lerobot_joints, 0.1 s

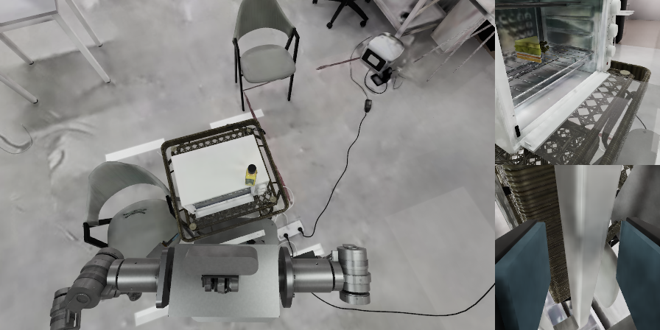R joints 100 -75 -32 53 -91 -58 65, 123 -79 19, 58 71 -40, -44 -15 -89, 31. L joints -44 -49 149 -95 152 61 -141, 108 231 224, 76 -64 -6, -65 -76 -2, 82. Camera 59 -47 1412, 34 -1 -94, 0 -100 2
{"right_j1.pos": 100.3, "right_j2.pos": -75.5, "right_j3.pos": -31.7, "right_j4.pos": 53.3, "right_j5.pos": -91.0, "right_j6.pos": -58.3, "right_j7.pos": 65.1, "right_grip.pos": 37, "left_j1.pos": -43.6, "left_j2.pos": -48.7, "left_j3.pos": 149.0, "left_j4.pos": -94.8, "left_j5.pos": 151.7, "left_j6.pos": 61.2, "left_j7.pos": -141.2, "left_grip.pos": 100}

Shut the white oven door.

{"right_j1.pos": 101.0, "right_j2.pos": -76.9, "right_j3.pos": -32.3, "right_j4.pos": 51.2, "right_j5.pos": -91.1, "right_j6.pos": -57.6, "right_j7.pos": 67.0, "right_grip.pos": 32, "left_j1.pos": -43.6, "left_j2.pos": -48.7, "left_j3.pos": 149.0, "left_j4.pos": -94.8, "left_j5.pos": 151.7, "left_j6.pos": 61.2, "left_j7.pos": -141.2, "left_grip.pos": 100}
